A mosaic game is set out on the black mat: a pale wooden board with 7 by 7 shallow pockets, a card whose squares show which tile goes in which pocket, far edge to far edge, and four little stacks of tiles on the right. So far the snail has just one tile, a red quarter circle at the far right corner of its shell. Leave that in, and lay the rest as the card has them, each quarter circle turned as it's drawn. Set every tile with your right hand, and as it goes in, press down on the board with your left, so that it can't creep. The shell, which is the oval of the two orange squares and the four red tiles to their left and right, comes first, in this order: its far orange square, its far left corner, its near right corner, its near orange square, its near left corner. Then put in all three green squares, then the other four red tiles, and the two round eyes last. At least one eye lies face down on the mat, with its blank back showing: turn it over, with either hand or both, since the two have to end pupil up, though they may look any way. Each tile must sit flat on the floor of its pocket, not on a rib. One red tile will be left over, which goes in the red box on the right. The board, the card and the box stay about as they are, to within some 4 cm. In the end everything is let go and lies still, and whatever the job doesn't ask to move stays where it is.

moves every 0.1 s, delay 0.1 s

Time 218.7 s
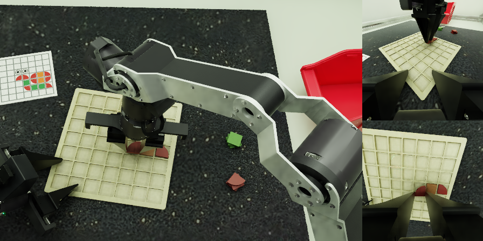C562 R494666321492600494600508494023 L466669309564558551559505420053

R497505499499507500500 L482529481487495510500
R499505500499503500500 L483529481487495510500
R501505500 L483529481487495510500
R500503500 L482530481487495510500
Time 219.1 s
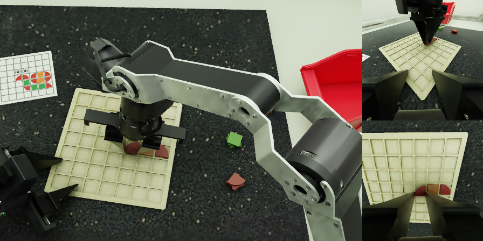C562 R494668321491599495599508487023 L466669309564558551559505420053

L483530481487495510500
L483529481487495510500
L483529481487495510500
L482530481487495510500
L482529481487495510500
L483529481487495510500
L483529481487495510500
R502500500 L483529481487495510500
R505501500 L483529481487495510500
R505501502 L483529481487495510500
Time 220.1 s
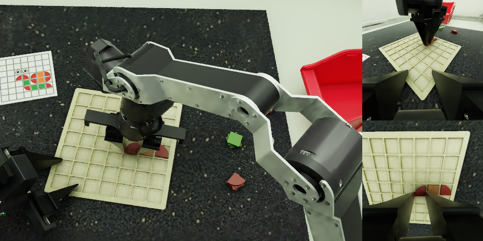C562 R494668321490599494599509488023 L466669309564558551559505420053

R506501504 L483529481487495510500
R504501504 L483529481487495509500
R503502502 L483529481487495510500
R502501501 L483529481487495510500
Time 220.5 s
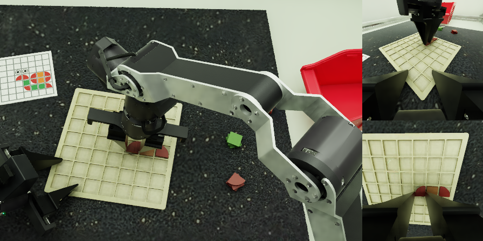C562 R494669322490599494599509488023 L466669309564558551559505420053

R502501501 L483529481487495510500
R502501501 L483529481487495510500
R502501501 L483529481487495510500
L483530481487495510500
L483529481487495510500
L483529481487495510500
L483529481487495510500
R500500500500500500509 L483529481487495510500
R499500499 L483529481487495510500
R499500499500500500514 L483530480487495510500
R499500499500500500507 L483529481487495510500
